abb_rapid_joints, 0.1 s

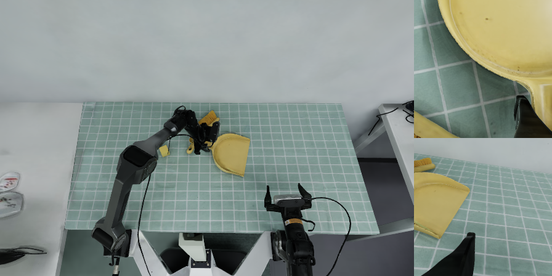R joints -2 -1 0 6 26 -13, 170 -293 152, 92 0 -38, 6 -99 14, 100. L joints -31 134 -108 -25 62 82, 384 -19 32, -10 -38 -92, -98 19 3, 25. Camera -90 -37 1031, 46 2 -89, 2 -100 -1
T_ROB_R: MoveAbsJ [-2.2,-1.0,0.2,5.5,25.8,-13.3], vmax, fine, tool0;
T_ROB_R: g_MoveTo 100.4;
T_ROB_L: MoveAbsJ [-31.3,134.3,-107.5,-25.1,62.0,81.5], vmax, fine, tool0;
T_ROB_L: g_MoveTo 25.4;

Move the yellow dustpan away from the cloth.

T_ROB_R: MoveAbsJ [-1.1,2.8,-1.9,5.0,25.9,-11.0], vmax, fine, tool0;
T_ROB_R: g_MoveTo 70.1;
T_ROB_L: MoveAbsJ [-31.4,133.4,-108.5,-24.5,64.0,80.3], vmax, fine, tool0;
T_ROB_L: g_MoveTo 12.5;
